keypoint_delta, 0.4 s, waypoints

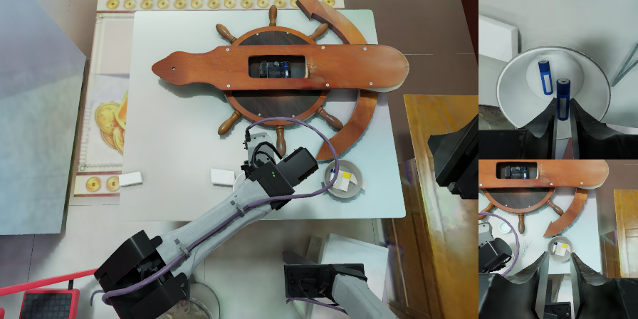R 269 324 103, 5 57 82, 100 -5 -3, 25. L 59 702 91, -7 94 32, 98 1 20, 14. Camera 768, 1 97 23, 100 -1 0

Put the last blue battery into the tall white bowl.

R500500500504500500495500500 L499528499488500497515500502
